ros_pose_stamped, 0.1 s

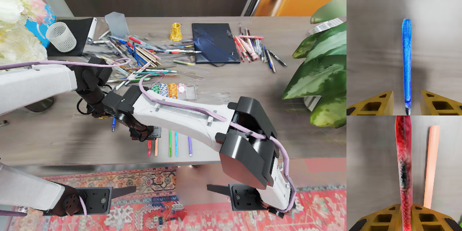R 212 81 33, -1 -1 -100, 1 -100 1, 8. L 298 238 33, -2 0 -100, 5 -100 0, 25. Camera 56 -2 553, 42 -2 -91, -2 -100 1
right_pose: {position: {x: 0.2120, y: 0.0807, z: 0.0326}, orientation: {x: 1.000, y: 0.003, z: -0.003, w: 0.005}}
right_gripper: {position: 0.0077}
left_pose: {position: {x: 0.2982, y: 0.2378, z: 0.0334}, orientation: {x: -1.000, y: -0.024, z: 0.009, w: 0.002}}
left_gripper: {position: 0.0249}

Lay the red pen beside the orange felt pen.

right_pose: {position: {x: 0.2130, y: 0.0814, z: 0.0196}, orientation: {x: 1.000, y: 0.003, z: -0.001, w: 0.002}}
right_gripper: {position: 0.0000}
left_pose: {position: {x: 0.3024, y: 0.2367, z: 0.0262}, orientation: {x: -1.000, y: -0.023, z: 0.001, w: -0.001}}
left_gripper: {position: 0.0252}
